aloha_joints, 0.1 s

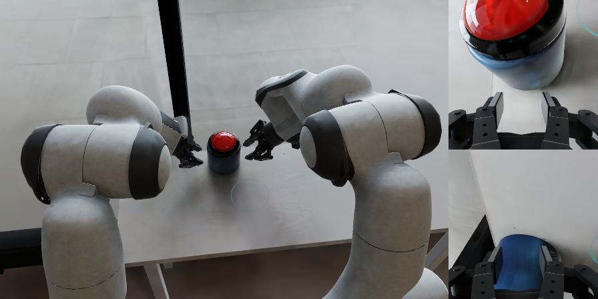R joints 11 21 -7 -122 67 140 -9, 600 -121 57, 21 57 -79, -97 0 -26, 40. L joints -14 23 1 -121 -68 146 94, 599 48 56, 20 -57 -79, -97 0 -25, 40. Camera -200 58 988, 65 -8 -75, -12 -99 0
[-0.245, 0.394, 0.019, -2.104, -1.179, 2.547, 1.640, 0.47, 0.200, 0.373, -0.121, -2.132, 1.168, 2.451, -0.163, 0.47]

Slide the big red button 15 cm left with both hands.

[-0.247, 0.428, 0.002, -2.088, -1.210, 2.572, 1.665, 0.47, 0.200, 0.401, -0.104, -2.122, 1.200, 2.472, -0.187, 0.47]
